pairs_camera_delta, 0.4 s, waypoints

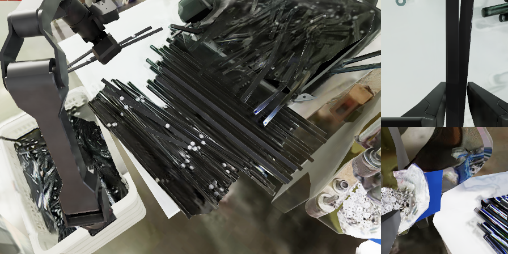R 345 220 381, 59 -13 80, 62 71 -34, 86. L -222 -215 803, 29 28 92, 58 71 -40, 14. Camera 713, 0 -44 -90

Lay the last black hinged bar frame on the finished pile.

R: position x=+0 y=+0 z=+0 rotation rx=+0.0 ry=+0.1 rz=+0.0 | L: position x=+0 y=-2 z=-6 rotation rx=+0.1 ry=+0.5 rz=+1.8 grip=-14
